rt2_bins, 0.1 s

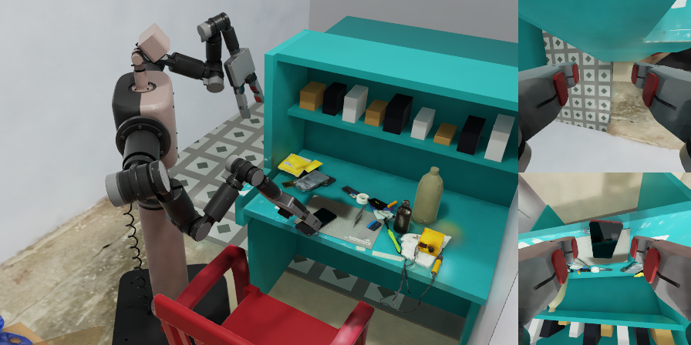R 543 -110 69, 49 39 -78, -62 78 0, 106. L 418 431 268, 28 2 -96, -62 -76 -19, 106. Camera 173 -1554 1294, 11 82 -56, 99 -14 0

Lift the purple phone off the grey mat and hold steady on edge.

0 138 135 125 133 123 128 0 128 128 128 128 128 128 0
